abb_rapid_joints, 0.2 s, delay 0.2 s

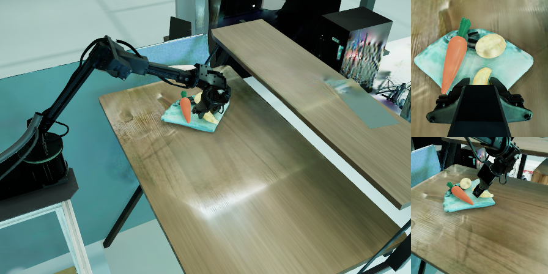R joints -5 44 -19 33 72 -111, 431 43 29, -1 52 -85, 100 3 0, 32. Camera 60 -797 692, 31 71 -63, 92 -40 0
MoveAbsJ [-5.3,43.9,-18.7,33.4,71.7,-110.8], vmax, fine, tool0;
g_MoveTo 31.8;

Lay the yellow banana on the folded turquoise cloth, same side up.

MoveAbsJ [-5.4,38.9,-19.1,32.8,76.0,-108.0], vmax, fine, tool0;
g_MoveTo 55.5;
